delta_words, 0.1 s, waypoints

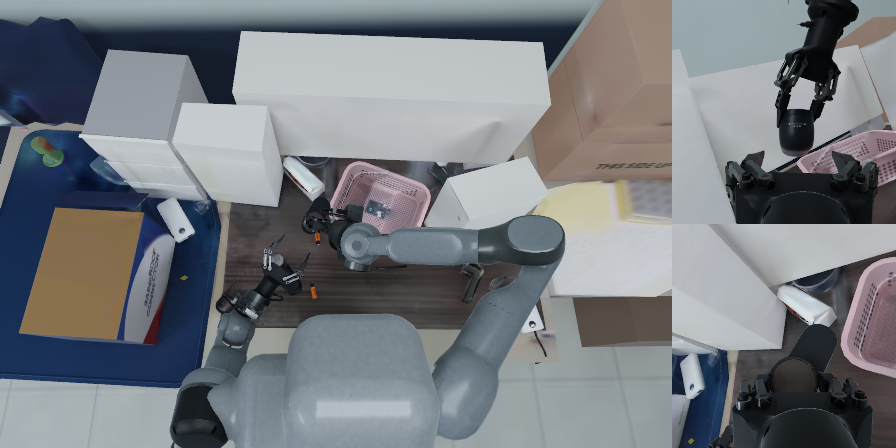R -64 1173 416, -42 78 47, 89 46 3, 58. L -113 1208 350, 56 -9 83, 80 34 -50, 89. Camera 1384, 0 95 32, 100 0 0

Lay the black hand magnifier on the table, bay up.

R near 1 tipaway 0 close 39 L right 16 up 3 away 25 tipaway 0 close 16
